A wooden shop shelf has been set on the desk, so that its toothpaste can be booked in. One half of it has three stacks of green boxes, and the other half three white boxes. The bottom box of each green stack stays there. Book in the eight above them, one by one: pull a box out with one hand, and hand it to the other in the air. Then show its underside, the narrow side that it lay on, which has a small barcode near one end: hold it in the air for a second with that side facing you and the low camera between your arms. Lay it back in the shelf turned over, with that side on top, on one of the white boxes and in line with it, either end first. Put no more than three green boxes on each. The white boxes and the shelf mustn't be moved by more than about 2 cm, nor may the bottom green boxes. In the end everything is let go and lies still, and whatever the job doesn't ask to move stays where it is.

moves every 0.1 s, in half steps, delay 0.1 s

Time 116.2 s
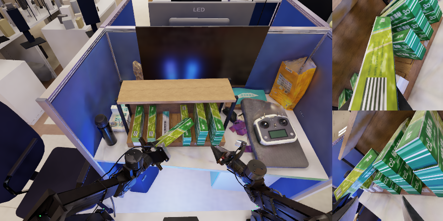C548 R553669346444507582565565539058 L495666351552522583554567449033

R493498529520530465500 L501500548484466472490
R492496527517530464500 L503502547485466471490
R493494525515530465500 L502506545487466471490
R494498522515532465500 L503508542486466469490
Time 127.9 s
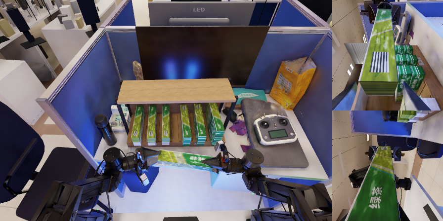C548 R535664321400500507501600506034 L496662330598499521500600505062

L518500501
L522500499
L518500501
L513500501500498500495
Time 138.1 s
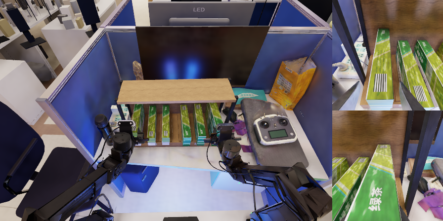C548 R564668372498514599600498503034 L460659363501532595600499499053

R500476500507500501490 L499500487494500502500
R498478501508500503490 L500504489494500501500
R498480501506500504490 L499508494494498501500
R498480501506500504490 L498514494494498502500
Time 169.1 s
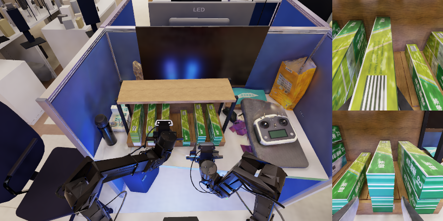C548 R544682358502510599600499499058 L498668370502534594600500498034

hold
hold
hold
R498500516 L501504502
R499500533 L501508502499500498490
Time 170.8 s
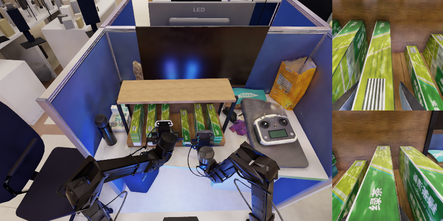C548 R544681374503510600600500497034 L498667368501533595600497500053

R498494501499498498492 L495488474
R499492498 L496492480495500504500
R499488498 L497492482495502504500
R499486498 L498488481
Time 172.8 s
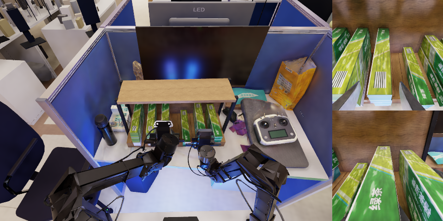C548 R544677372502510599600499498034 L498658361501534594600499499053

hold
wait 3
R499496494498494505490 L499500498501506508500
R498492490498490510490 L498500496503514516500
R495488485498482516490 L500498496508522523500
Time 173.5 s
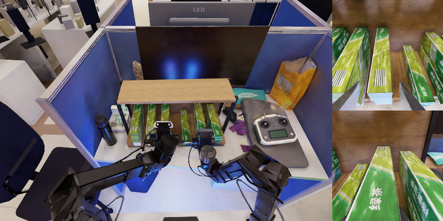C548 R544675371500510600600502500034 L498659360504535594600504495053

R495490478496478521490 L501494493509528526500
R493486473494472527490 L500494491512530528500
R492482471493470529490 L502492490515532529500
R491482465491468530490 L502494488517532530500
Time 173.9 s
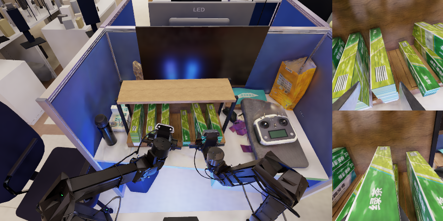C548 R544671367483510598597518515033 L497659358515531594595521478053

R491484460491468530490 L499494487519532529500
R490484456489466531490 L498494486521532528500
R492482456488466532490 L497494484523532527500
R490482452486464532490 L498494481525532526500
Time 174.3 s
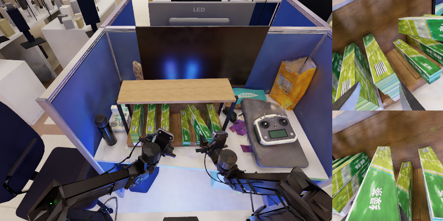C548 R544665359463507593587538532037 L495660354529525592584540463053

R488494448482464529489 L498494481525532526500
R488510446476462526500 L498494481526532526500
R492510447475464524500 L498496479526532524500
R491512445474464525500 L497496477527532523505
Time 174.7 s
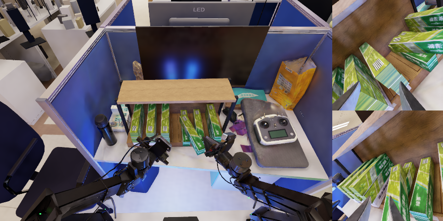C548 R544659350443502582569556546024 L493661351544519588567558454053

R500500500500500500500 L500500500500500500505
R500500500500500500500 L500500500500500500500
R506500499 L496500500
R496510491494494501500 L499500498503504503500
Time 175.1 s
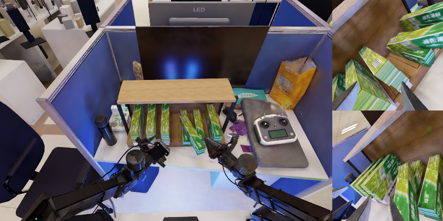C548 R544655348440497580564559550024 L492662350546519587563562453058

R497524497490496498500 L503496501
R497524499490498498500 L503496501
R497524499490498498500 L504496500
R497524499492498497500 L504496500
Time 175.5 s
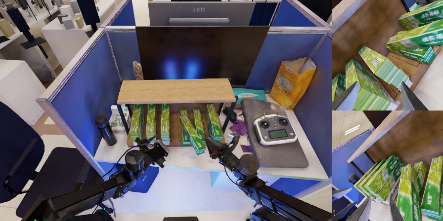C548 R544656347440498580563559549024 L492662349546518587563562453058

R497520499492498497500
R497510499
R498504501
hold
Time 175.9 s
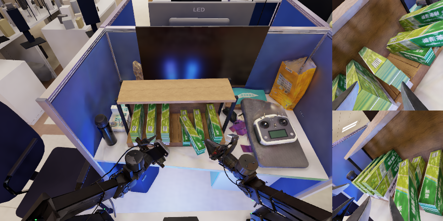C548 R544659347439502579564560548024 L493662350547518587563562454058

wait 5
R501506497503502497509
R502514495503504492509
R505522491504508485513
R505528491507510482509
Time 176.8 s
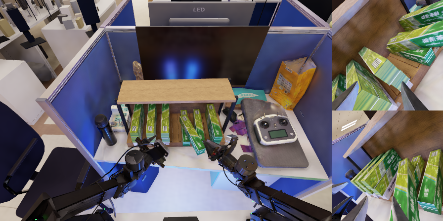C548 R543660346440503580567557548036 L493662350547518587563562454058

R507536491508510477513
R507536491507512475510
R506534489508512473514
R508538488508514468510
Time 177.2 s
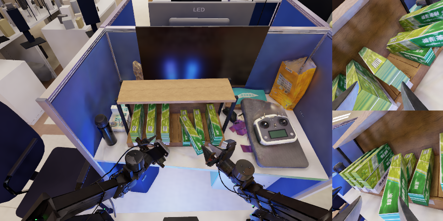C548 R544667344446508583577545546053 L493662350547518587563562454058

R508538488508512468505
R506536489508512468500
R504532489508512468500
R505528491508512468500
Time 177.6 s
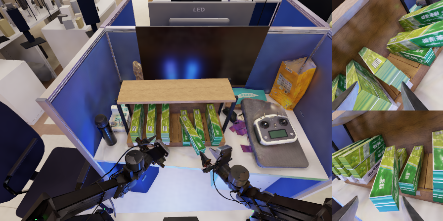C548 R544674341453515587587527542058 L493662350547518587563562454058

R507516497506508478500
R506514498505508481500
R502518495502506480500
R505514496502506484500
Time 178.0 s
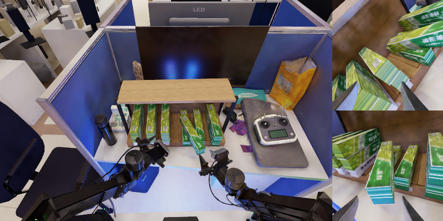C548 R544677340458519589591514540058 L493662350547518587563562454058

R505514496502506484500
R503516497501506482500
R503514497502506484500
R503514497501504487500
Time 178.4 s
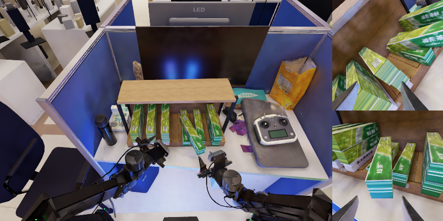C548 R544680340462522590593505537058 L493662350547518587563562454058

R503514497501504487500
R502508499500504491500
R503504501
hold
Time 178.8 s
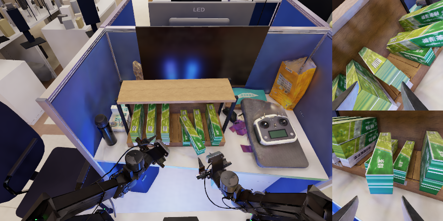C548 R544681339465524590593500536058 L493662350547518587563562454058

hold
hold
hold
hold
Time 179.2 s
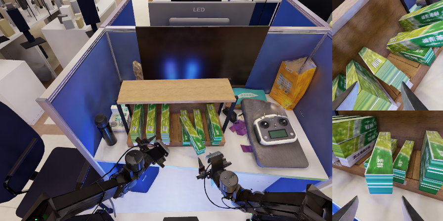C548 R544681339465524591593500536058 L493662350547518587563562454058

hold
hold
hold
R493502514511500504500
R487502530520500506500
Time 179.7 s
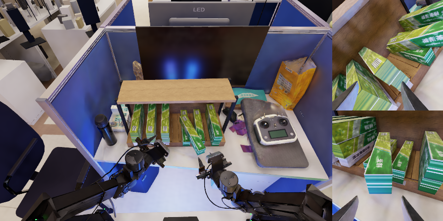C548 R543683340466524591593499536058 L493662350547518587563562454058

R479490546524500511500
R472478556525498513500
R480480535516498511500
R486486528507498506500
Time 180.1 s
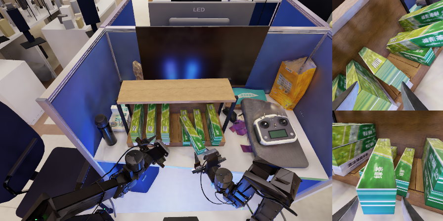C548 R540683349466511593594499535058 L493662350547518587563562454058

R486494532
R489502524
R492508517498498496493
R491506515499498498493
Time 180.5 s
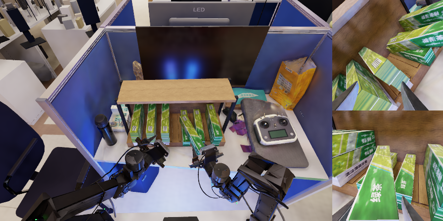C548 R538681353466509594594500534056 L493662350547518587563562454058

R492506512497498499469
R496504506497498499472
R499504503497498499485
R498504501497498499491
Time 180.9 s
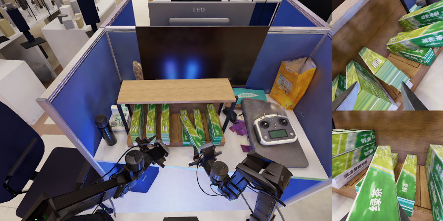C548 R537682355466509594594500534034 L493662350547518587563562454058

R497498499497498499491
R499490498497498499492
R500484496
R502478495
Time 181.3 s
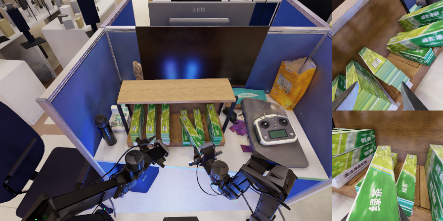C548 R538681355466511593594499535033 L493662350547518587563562454058

R499478494
R498478494
R499484498
R501486502
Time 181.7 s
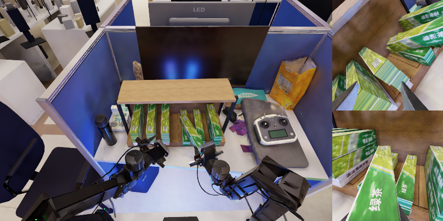C548 R538679354465512593594498535033 L493662350547518587563562454058

R501486502
R499486503504500505490
R499486503504500505490
R499486503504500505490
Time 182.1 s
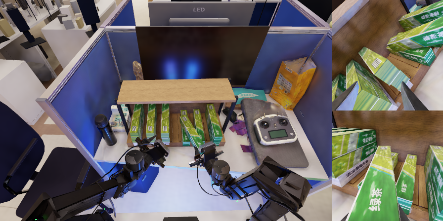C548 R538679353465513593594498535033 L493662350547518587563562454058

R499486503504500505490
R499488503
R498492501
R498494501
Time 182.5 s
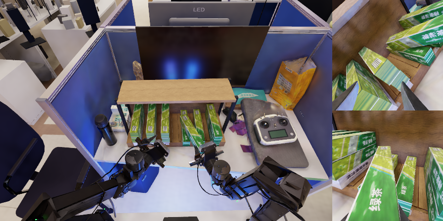C548 R538678354465511593594499535033 L493662350547518587563562454058

hold
hold
hold
hold
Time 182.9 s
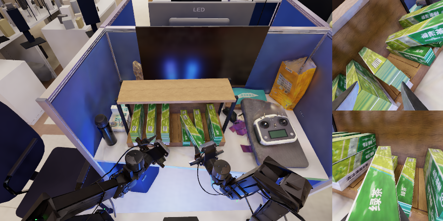C548 R538677354465510593594499535033 L493662350547518587563562454058

R499492494498494505490 L499500498501504502506
R499482487497490512490 L498500496503506503506
R497472477491484519490 L498502494505508507500
R499472472486480523490 L497504493507510510500
R497470468483476525490 L498504490510514513500
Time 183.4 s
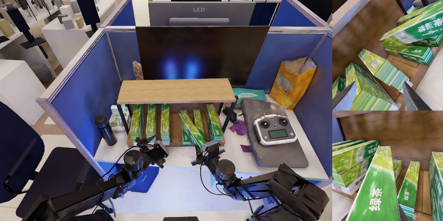C548 R538670351456507590590511543033 L493661349550517585559566452063

R497472464479474527490 L499504487511518515500
R498472460477472527490 L498504486513520516500
R498474460475472528490 L497504484515522515500
R497480458473472527490 L499506483518524516500
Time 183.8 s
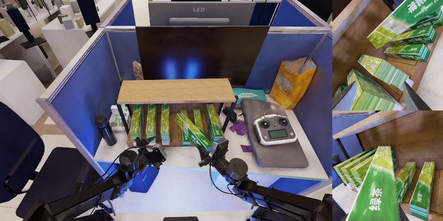C548 R538661344441505581577533554033 L492662347559515580547574451063

R497482458473472527490 L501504482521524517500
R497486458471470528490 L500502480522526516500
R499488457470470526490 L498502479522526516500
R497494458470470526490 L499502477524528516500
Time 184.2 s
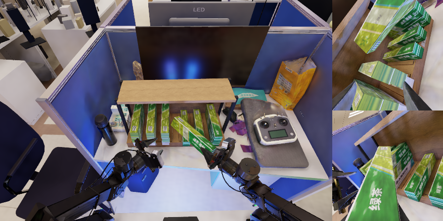C548 R539656336428504569559555559033 L492663344569512571532584455063

R496498460469472524490 L500504476525528517500
R497504464469472524490 L500504474526528515500
R500512465468470522490 L498504475526528515500
R499516468468470521490 L498504475527528512500
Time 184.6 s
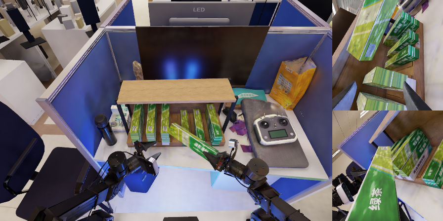C548 R539656330417503555539573556034 L491663340579508560517592465063

R497514468468470521490 L498504475527528512500
R496516471467470519490 L498504475526526510500
R495518474467470519490 L498502475526526509500
R495520478466472517490 L498504475523524508500
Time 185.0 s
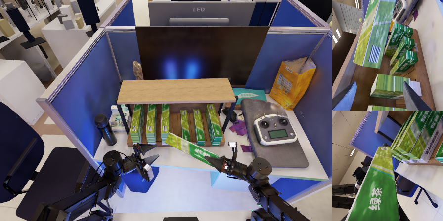C548 R539659325408501539520587544034 L490663336588504547507598479063

R494518481467472514490 L498504475523522508500
R492516486465472511490 L497504477520520506500
R488516488466474508490 L496504480517518504500
R491510493476482506490 L498504486510512502500
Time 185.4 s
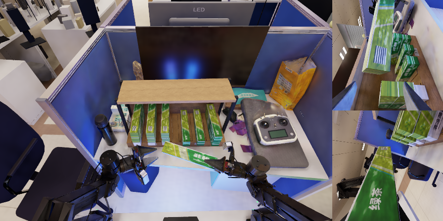C548 R538662323403501523507596527034 L490662333593501536502600492063

R492508497480486504490 L498504490510510502500
R489508500477484503490 L498506490510510502500
R489508500477486503490 L498504490507508501500
R488508498479486502490 L498500490507508501500
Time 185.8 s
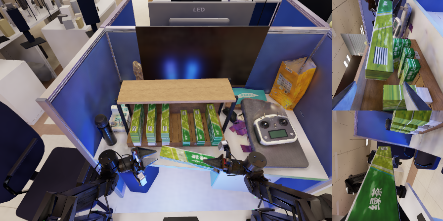C548 R536663323401500514502599515034 L490662331595500530501600498063

R488508498479486502490 L497504493504508500500
R491508500486492502490 L498504494
R495506498491496500490
R497504499
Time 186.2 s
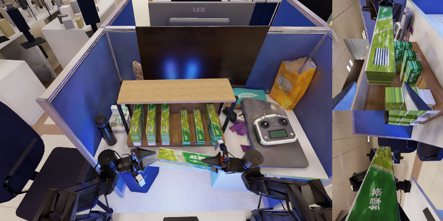C548 R535663323400499509500600508034 L489662330596499527501600501063

R499506498
R499508498
R499508498
R500506500
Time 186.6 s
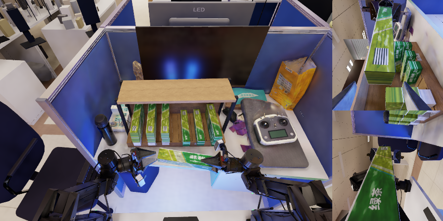C548 R534664323400500508500600507034 L489662330596499527501600501063

R500504500
hold
hold
hold
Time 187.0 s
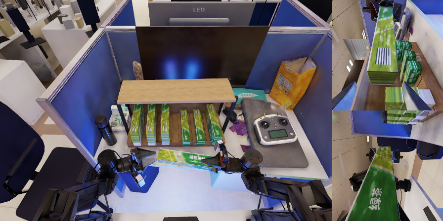C548 R534664323400500508501600506034 L489662330596499527501600501063

hold
L514502503505504502500
L531502506510510502500
L538500507512512502500
L535496506512508502500
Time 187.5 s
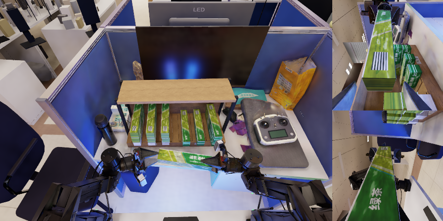C548 R534664323400500508501600506034 L494664330598499521500600503063

L522496506509504500500
L519498505
L520498502
L516496502
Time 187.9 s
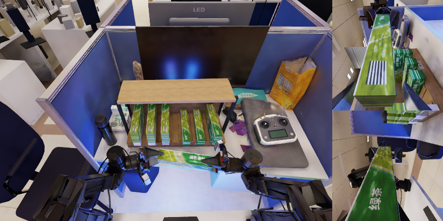C548 R534664323400500508501600506034 L498664330598499519500600505063

L512496503504498500493
L515496504504498500493
L515498504
L514500503502498499489
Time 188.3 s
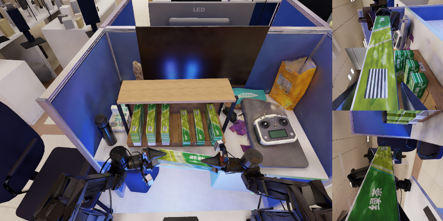C548 R534664323400500508501600506034 L501663330598499519500600506057

L514498503502498499490
L511496504502498499460
L506496504502498499460
L503498503502498499463
